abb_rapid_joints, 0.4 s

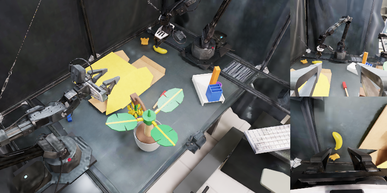R joints -50 -16 52 -6 43 -146, 209 -323 65, 17 5 -98, -16 99 2, 56. L joints 3 -56 70 -1 -16 -3, 12 176 305, 4 -100 1, -99 -3 10, 63. Camera -510 512 918, 45 -44 -78, -71 -71 0
T_ROB_R: MoveAbsJ [-49.9,-16.2,52.4,-5.9,43.5,-146.0], vmax, fine, tool0;
T_ROB_R: g_MoveTo 56.1;
T_ROB_L: MoveAbsJ [3.4,-55.6,70.4,-0.9,-15.9,-3.4], vmax, fine, tool0;
T_ROB_L: g_MoveTo 62.6;

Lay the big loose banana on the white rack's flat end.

T_ROB_R: MoveAbsJ [-49.7,-10.9,54.9,-7.2,35.7,-143.9], vmax, fine, tool0;
